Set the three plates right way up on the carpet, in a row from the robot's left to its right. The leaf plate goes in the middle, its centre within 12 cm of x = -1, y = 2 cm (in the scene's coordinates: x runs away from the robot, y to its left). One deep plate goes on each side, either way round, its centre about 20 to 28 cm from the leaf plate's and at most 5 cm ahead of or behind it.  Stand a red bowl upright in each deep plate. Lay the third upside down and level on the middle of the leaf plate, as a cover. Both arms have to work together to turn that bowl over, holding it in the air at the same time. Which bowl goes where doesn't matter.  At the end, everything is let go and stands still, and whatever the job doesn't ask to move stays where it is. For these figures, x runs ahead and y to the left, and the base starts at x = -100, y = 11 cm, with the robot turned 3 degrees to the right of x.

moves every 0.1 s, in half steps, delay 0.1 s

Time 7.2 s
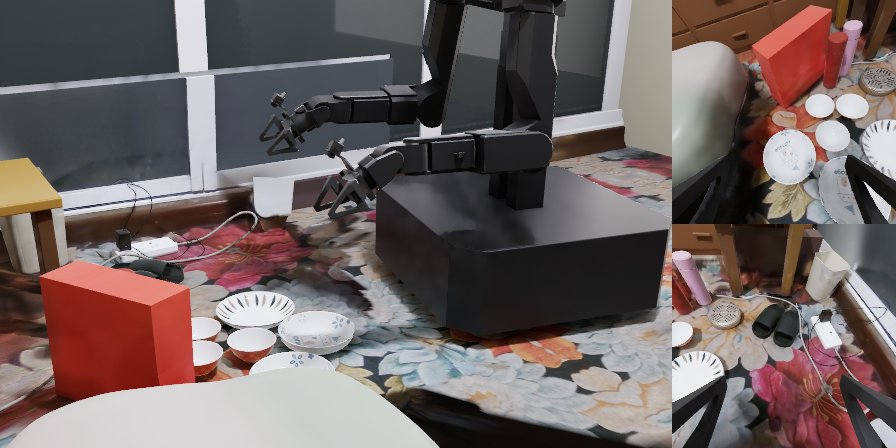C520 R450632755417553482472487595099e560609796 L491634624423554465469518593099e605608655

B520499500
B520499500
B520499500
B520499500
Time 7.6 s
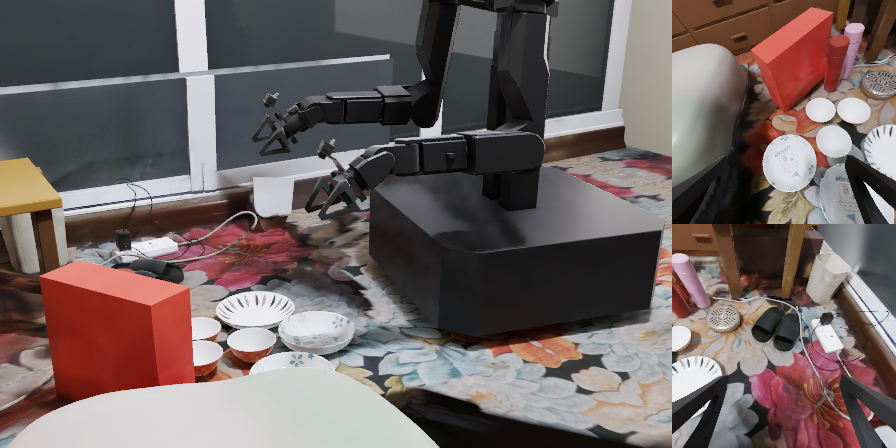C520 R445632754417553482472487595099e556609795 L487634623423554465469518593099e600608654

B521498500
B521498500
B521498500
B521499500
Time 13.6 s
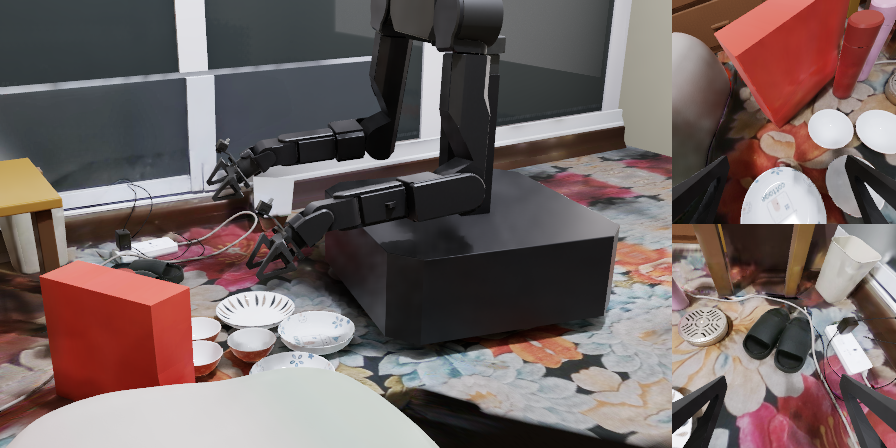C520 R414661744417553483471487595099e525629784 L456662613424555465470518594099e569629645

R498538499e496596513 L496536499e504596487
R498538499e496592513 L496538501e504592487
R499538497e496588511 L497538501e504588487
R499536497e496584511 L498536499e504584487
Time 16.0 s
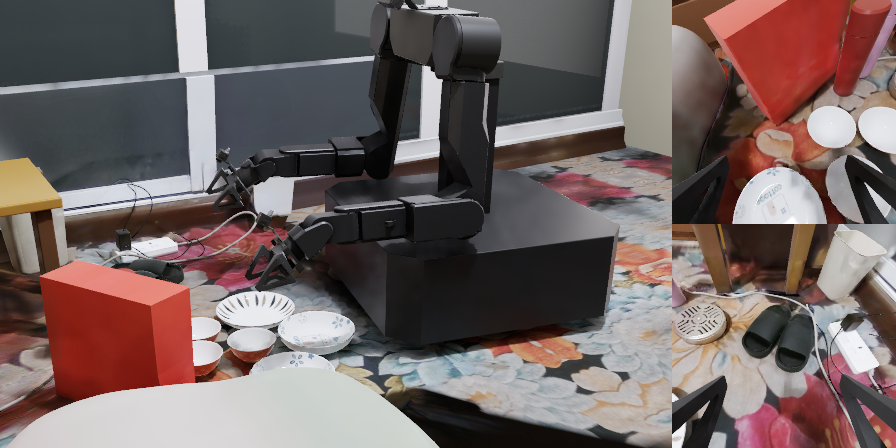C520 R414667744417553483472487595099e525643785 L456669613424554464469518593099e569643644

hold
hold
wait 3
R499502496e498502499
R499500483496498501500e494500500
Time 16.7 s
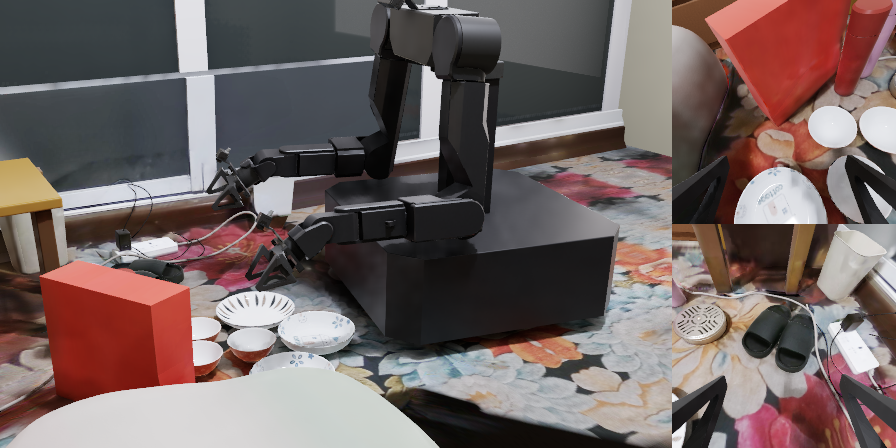C520 R414667744417553483472487595099e525643785 L456668613424554464469518593099e569643644

R499496464489494501500e488500498
R498492447487490500500e482498496
R496486432483488501500e472498495
R498482415479486500500e464496493
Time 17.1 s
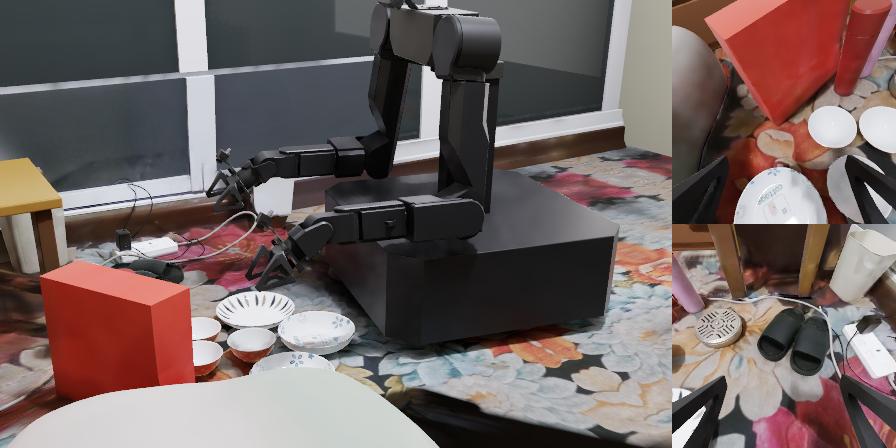C520 R415666736418551474468495594099e523643785 L456668613424554464469518593099e569643644

R502484406478484497500e462494494
R508486396474482496500e459492491
R516490392475480494500e454490492
R525496388476480490500e452490491
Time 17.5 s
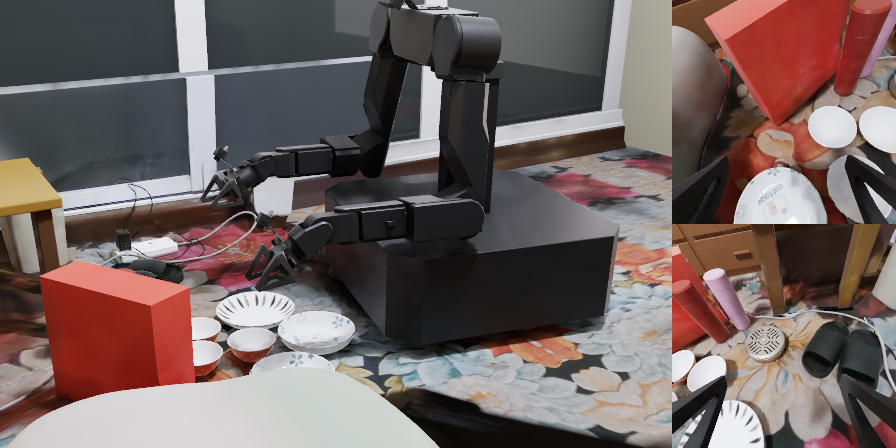C520 R417660716423545455457515589099e516641784 L456668613424554464469518593099e569643644

R533498389477480486500e451488491
R540502387478478483500e447486487
R547506391479478481500e447484487
R553514399482480477500e445482487
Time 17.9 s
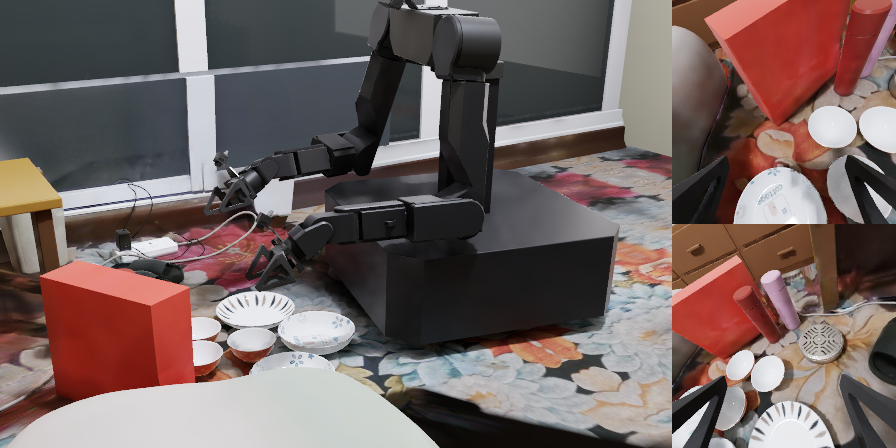C520 R425658693436542436448538577099e507638782 L456668613424554464469518593099e569643644

R563526409485480474500e447480487
R568532419489480474500e447478487
R570542432495482471500e448476486
R571548443499484470500e450474484
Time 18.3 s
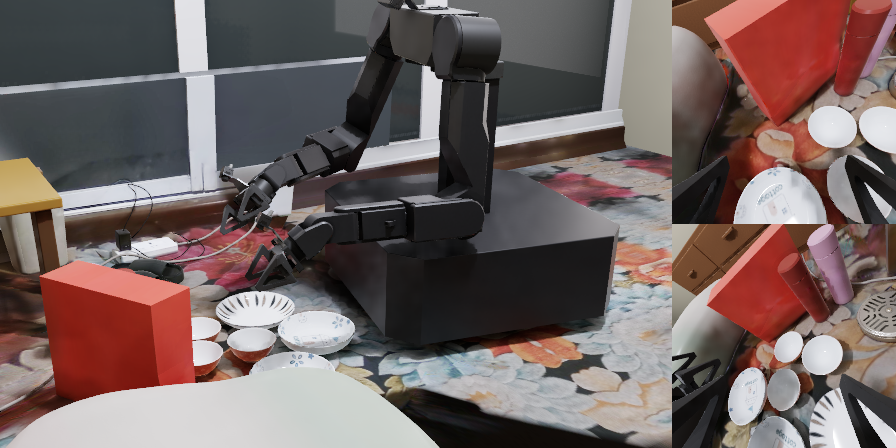C520 R439661674454543422449559563099e497634779 L456668613424554464469518593099e569643644

R573556456505486470500e450474484
R574564471510488469500e453474483
R572570485513490471500e456474486
R565574500515492471500e459474485
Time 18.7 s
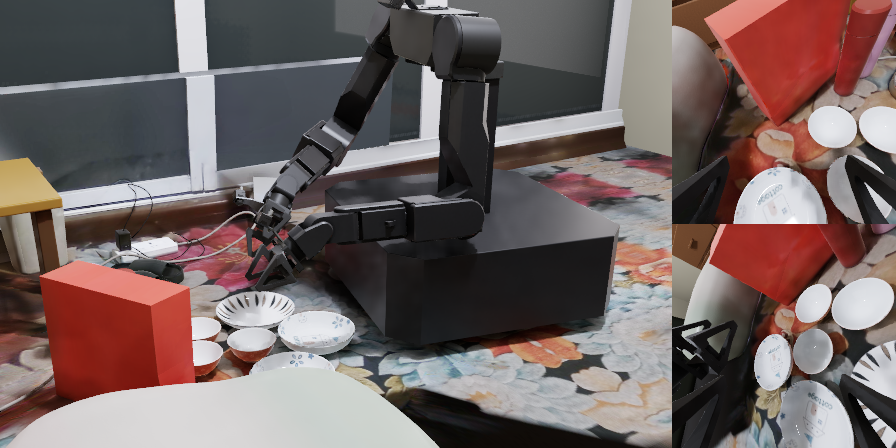C520 R456671665473553419460570559099e488629776 L456668613424554464469518593099e569643644

R561576513519494473500e461472485
R554576528522496476500e462474486
R549574537524496478500e466474487
R543572543526498479500e470476488
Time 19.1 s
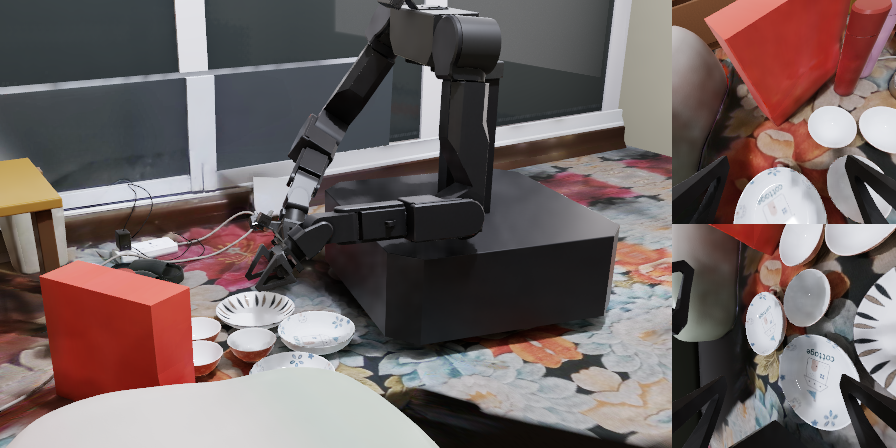C520 R471684667490566425474571566099e481624774 L456668613424554464469518593099e569643644

R535568549527500481500e473478487
R526560550526500485500e475478488
R519554552525500489500e478480491
R513548550522502490500e482484492
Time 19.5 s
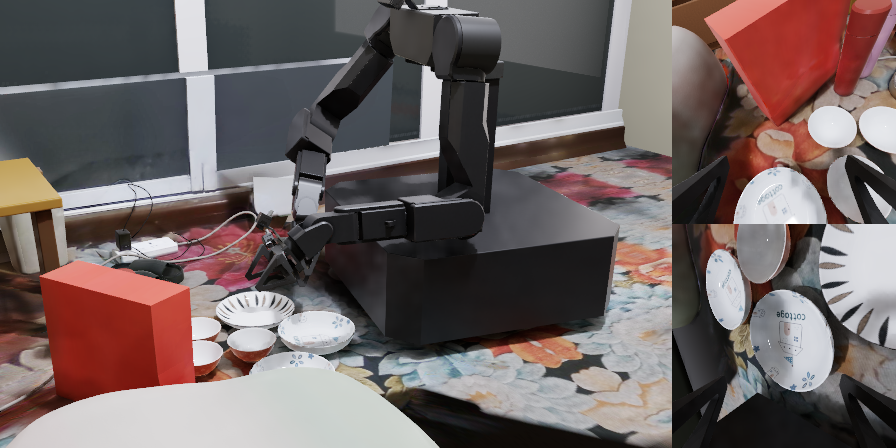C520 R481696676502578437484562577099e476620772 L456668613424554464469518593099e569643644

R508540547519504493500e485486495
R501534538516502497500e487488494
R495524530511502497500e489490496
R488516517506502500500e492494498
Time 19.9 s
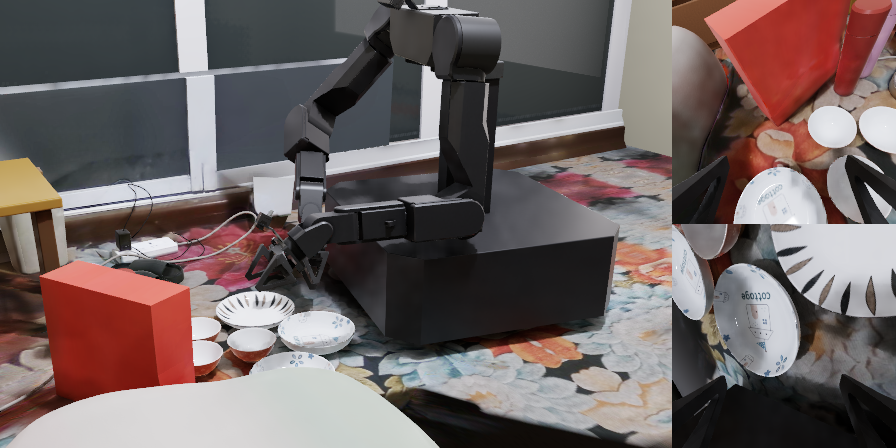C520 R486703684507584446489554583099e473618771 L456668613424554464469518593099e569643644

R484508510e496496499
R484506505
R484504503
R485504501
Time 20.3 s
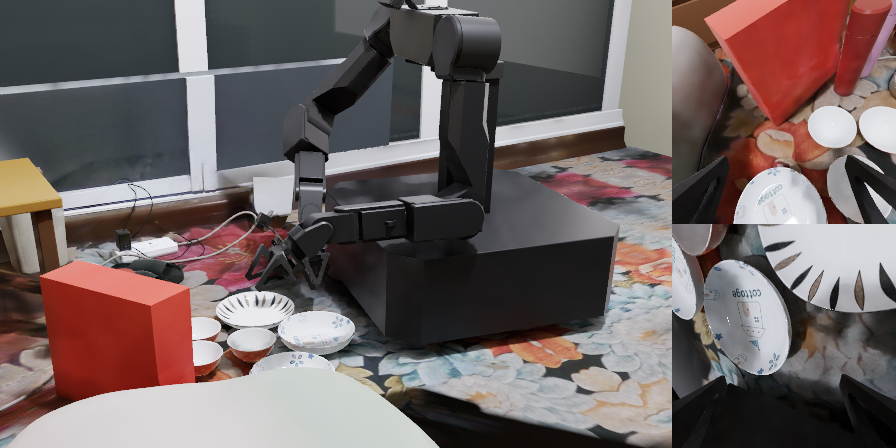C520 R486704685508585448489553584099e473617771 L456668613424554464469518593099e569643644

R485504501
R485504501
R487504500
R494502500
hold
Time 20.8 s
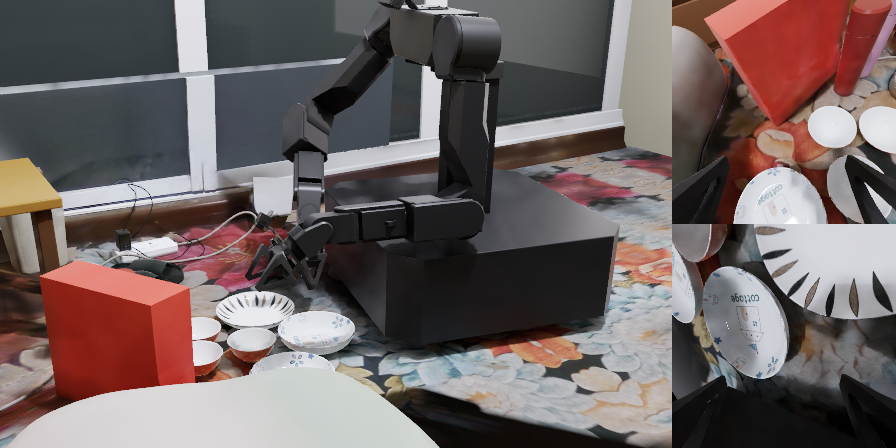C520 R485704686507585448489552585099e472617771 L456668613424554464469518593099e569643644

hold
hold
R500512494502500501460
R500524487502500501460
R502540482503500499460e532536479
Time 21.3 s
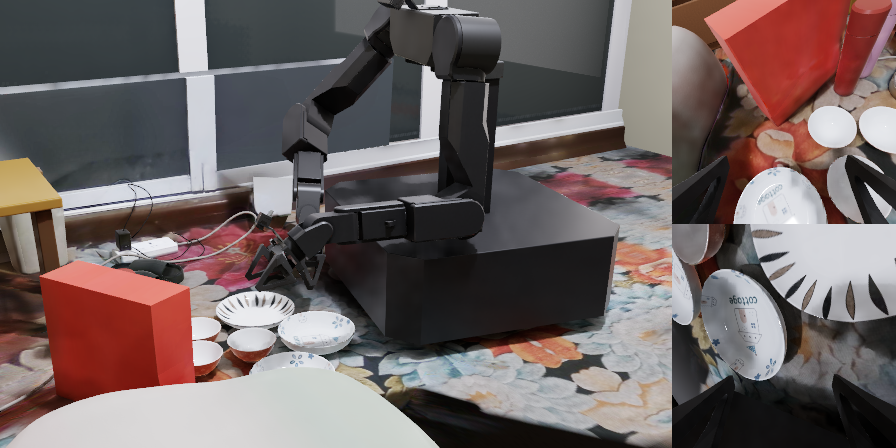C520 R483705686506586449489551585075e473617770 L456668613424554464469518593099e569643644

R512548470501498498469e543546472
R520556464498506493485
R516564469
R503554471
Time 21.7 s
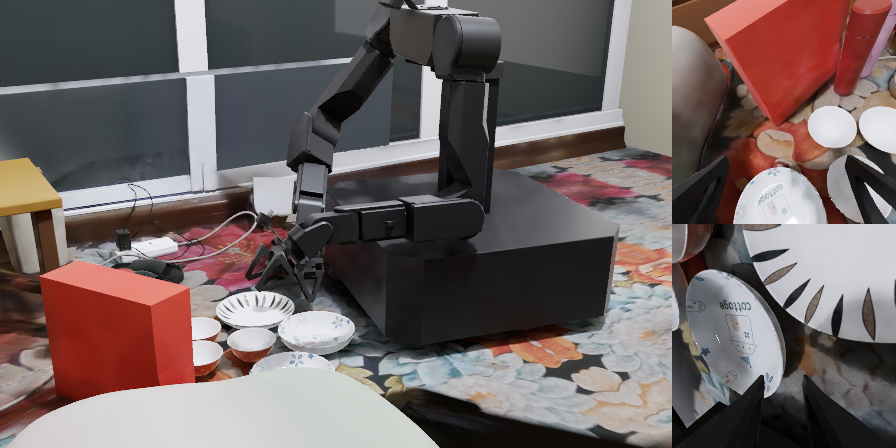C520 R484713681507586449488552585033e478622765 L456668613424554464469518593099e569643644

R503550478e537532462
R511540485e536530474
R519532487500506494500
R514516490499502497467
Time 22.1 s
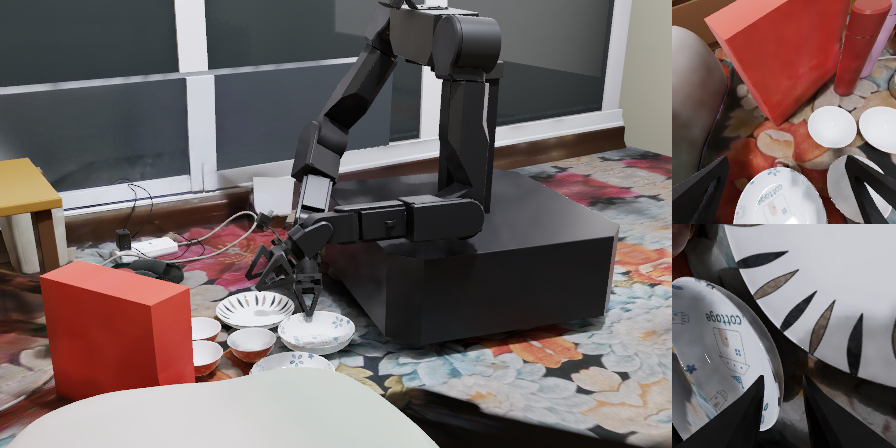C520 R483721678506586449488551585033e483626758 L456668613424554464469518593099e569643644

R505506491500502500467
R509502492499502497480
R508504496
R507504498
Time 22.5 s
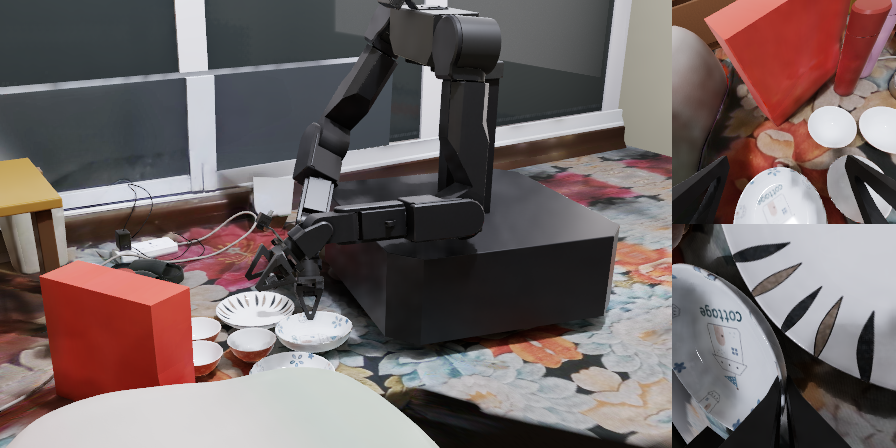C520 R484722677506586449488551585004e484627756 L456668613424554464469518593099e569643644

R507504498
R507492498
R507482498
R508456496
